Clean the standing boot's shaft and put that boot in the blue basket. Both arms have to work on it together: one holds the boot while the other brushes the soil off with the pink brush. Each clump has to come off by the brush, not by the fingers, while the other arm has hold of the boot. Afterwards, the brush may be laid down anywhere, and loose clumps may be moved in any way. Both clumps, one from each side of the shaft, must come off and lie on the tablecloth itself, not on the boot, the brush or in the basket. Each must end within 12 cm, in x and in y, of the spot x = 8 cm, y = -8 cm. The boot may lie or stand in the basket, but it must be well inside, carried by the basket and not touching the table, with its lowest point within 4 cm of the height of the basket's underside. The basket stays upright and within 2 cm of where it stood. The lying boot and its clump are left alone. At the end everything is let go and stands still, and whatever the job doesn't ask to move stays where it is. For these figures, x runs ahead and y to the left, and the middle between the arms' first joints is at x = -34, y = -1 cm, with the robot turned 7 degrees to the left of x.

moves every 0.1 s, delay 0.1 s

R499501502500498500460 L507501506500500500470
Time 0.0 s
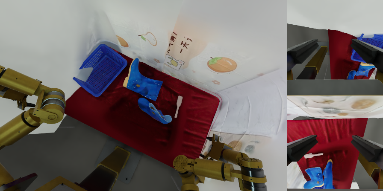C578 R592726217501600500455500411092e546678203 L357702286498600499542502591092e408650275

R495502506501495499460 L515503514500500498470
R493503511502491498460e476493504 L529506526500502497479
R491505514502488498477e472492504 L542509536500502496500e517493479
R483507521504484498494 L557511542500503495500e520488475
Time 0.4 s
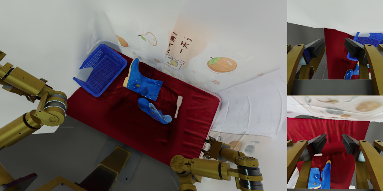C578 R592728220504600501465503407040e542679203 L367705296500600499541501591060e411650271

R484509523504481497500 L571511546501504493500
R483510522504479496500 L573510541501505492500
R483511523504478496500 L571509534501505491500
R483512524503479496500 L571507528501504491500
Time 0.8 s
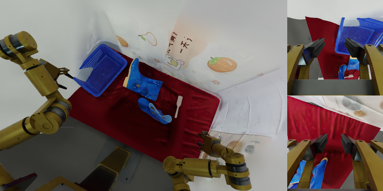C578 R587732231508599510495511401040e534682200 L397710315510599501546495589060e416648264

R484511524504478496500 L572506523500504491500e499506500
R483511524504478496500e497520485 L569505516501505491500
R484511523504479496500e503522484 L566505509500504491500
R487512522503478495500 L564504503500504491500
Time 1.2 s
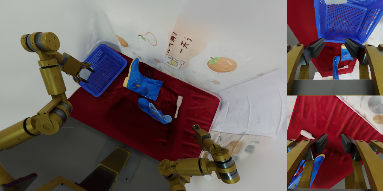C578 R580736242510597520528517405040e531689195 L427712323523597501550487586060e416651263

R486512522503479495500 L565501497500505491500e495517502
R484511523504478495500e506519485 L562502490499505492500
R484511523504478496500e512520484 L561500485498505491500
R488512522504479495500 L559498479497506491500
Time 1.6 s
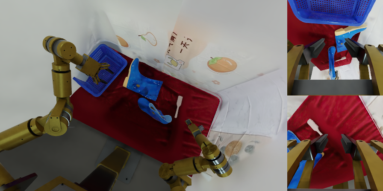C578 R575740252509595529558519421040e533696189 L456712319537593497554481582060e414657263

R487511523504478495500 L558497474497505492500
R485511522503479496500 L554495469496505493500
R486511523504479495500e513511489 L553495464495506494500
R486511522504479495500e515511489 L552492459494506493500
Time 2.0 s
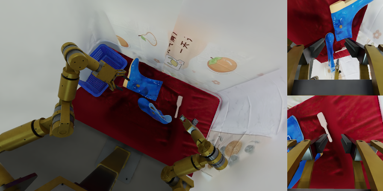C578 R569744263505592538581518445040e536700185 L481710305547588488558480579060e412661264

R489512520503480495500 L549491456493505494500
R490508517502484497500 L539491460493504496500
R491506513502487497500 L530491467494504497500
R493504510502491498500 L521492477496503497500
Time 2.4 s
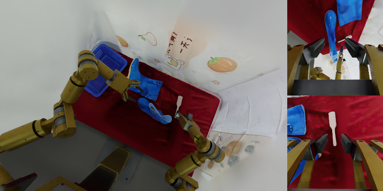C578 R566748270501590543593514468040e541703182 L498709287551583476562485577060e412661264

R494503507501494499500 L512494487497501498500
R496501504501497500500 L505495495
R498499502 L502495499
R498499500 L501496502
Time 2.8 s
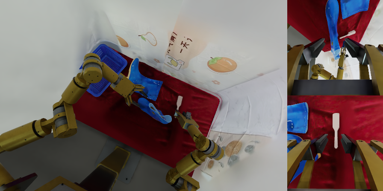C578 R565749272499590544595514472040e542704181 L501708283551582473563486576060e412660264

R497499501 L501496502
R498499501 L501496501
R497499501 L501496501
R498499501 L500498501
hold
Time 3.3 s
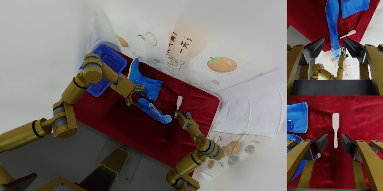C578 R565749272500590544595514473040e542704181 L501707283552581473563486576060e412660264

hold
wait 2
L505501499501499500500
L510503497
L514508492502499500500
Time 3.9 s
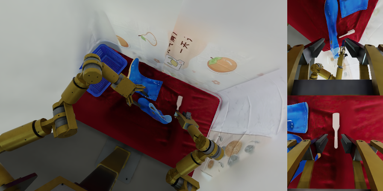C578 R565749272499590544595514473040e542704181 L504706283553581474562484577060e411661264

L517511488502498499500
L516515485
L515514484
L513512486
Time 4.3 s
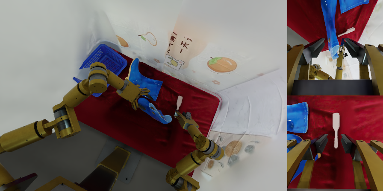C578 R565749272499590544595514473040e542704181 L512711277555581477560482578060e411663263

L510511488
L506507492
L504505495
L502502498500500501460
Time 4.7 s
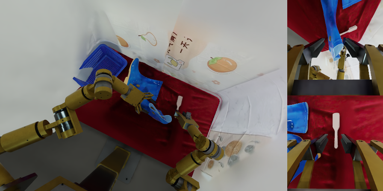C578 R565749272499590544595514473040e542704181 L515713274554581477560482578060e410663263

L500501500500500501460e499497504
L500501500500500500460
L499501502500500500470
L499501501500501500473
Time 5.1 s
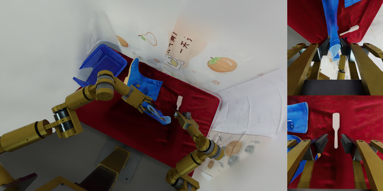C578 R565749272499590544595514473040e542704181 L515714272553581476560484578028e410662264

L500500501501501500473
L500500500501500500473
hold
hold
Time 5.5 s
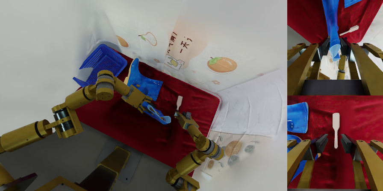C578 R565749272499590544595514473040e542704181 L515714273553581476560483578027e410662264

hold
hold
R500504500501500498500 L499499498
R500507500503500497500 L498497497500501501490
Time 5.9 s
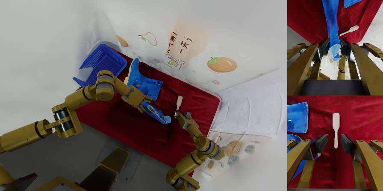C578 R565749272501589545595513473040e541705179 L515714272553581476561483578027e410662264

R499515500506500496500 L496494494501501503490e500492503
R499521500508501494500 L495491492502500504490
R498527497509501493500 L492490491503500505475
R497529498510501492500 L491487485503501505475
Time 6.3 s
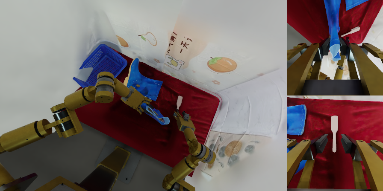C578 R566755274509582556596508473040e536712168 L511712270548585478562485577025e411659264

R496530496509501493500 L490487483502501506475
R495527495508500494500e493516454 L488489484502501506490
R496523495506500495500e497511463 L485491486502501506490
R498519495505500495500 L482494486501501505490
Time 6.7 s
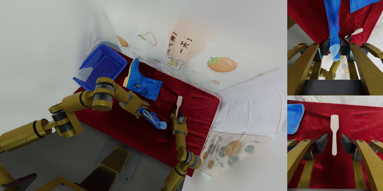C578 R565764275517572567596502473040e531718151 L506708263540590479565489575025e412655264

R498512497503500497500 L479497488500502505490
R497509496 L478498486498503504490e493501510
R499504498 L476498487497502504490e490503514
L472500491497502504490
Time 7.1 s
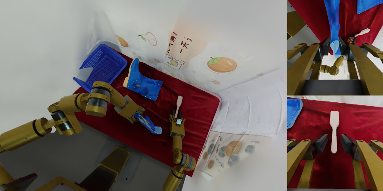C578 R565767274520570569596500473040e530720145 L497706257533591477569494572025e410655266

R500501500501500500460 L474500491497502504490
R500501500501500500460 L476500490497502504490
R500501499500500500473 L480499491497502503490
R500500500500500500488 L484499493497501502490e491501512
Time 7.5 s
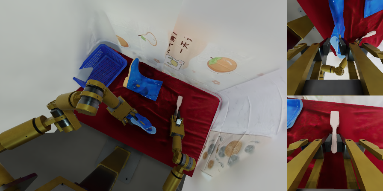C578 R565767274520569569596500473013e530720144 L487705253528592472572500570024e408657269

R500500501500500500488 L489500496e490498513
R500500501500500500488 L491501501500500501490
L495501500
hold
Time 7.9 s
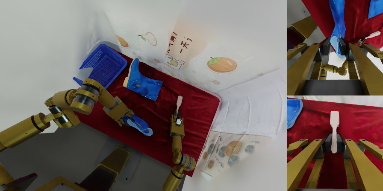C578 R565767274520569569596500473013e530720145 L484705252526592470572502569024e405657272

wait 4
R500496498498500501490 L500500500500501501490
R500492497496500501490 L500500500499503501490
R501482497493500502490 L500499499499505500490
R501477495489501503490 L500500498498507501490
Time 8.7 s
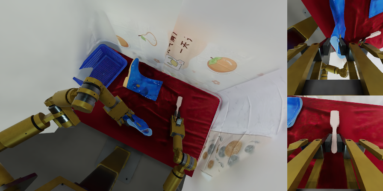C578 R564766271518575563596500473013e532718151 L483705252525592468575503566024e406655272

R502467495487500504490 L500500498498508501490e502480503
R499461495486498505490e520475560 L500499498498508501490e502479503
R493458495487495506490e526473556 L499500502499506501490
R487459493488491507490 L500500501499503501490
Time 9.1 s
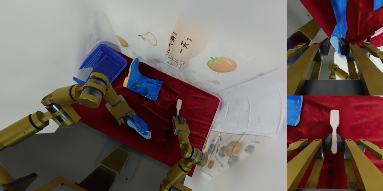C578 R561754266509589545597502476013e536710171 L484705251520591463582505557025e406650273

R475460490491486510490
R465462487493482513490
R461465484493480514490 Le497493504
R459465484493479515490 Le497492505
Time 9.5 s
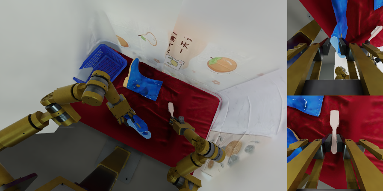C578 R546740258482594530598519501013e544698187 L484705250520590462583506556025e407648273

R462467485493480514490 L499501504
R463468485494480514490
R470472487495481513490
R477477489496482512490
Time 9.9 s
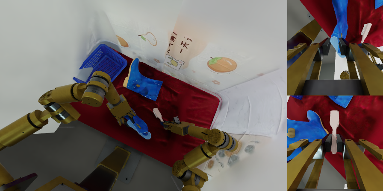C578 R530728251456589511587540527013e549688196 L484705251519591462583506556025e406646274

R482480490496483512490 Le498493504
R487483491497484512490 Le497492504
R490484492497485512490e521479509 L499500503
R491485492497485511490e521477508
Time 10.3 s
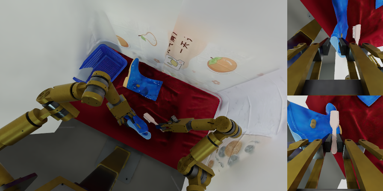C578 R523721246439579493569557545012e554679201 L484705251519590462583506556025e405645275

R494487493498486509490
R494488494498489508490
R495490496498492506490
R497493498499495504490 Le498492503
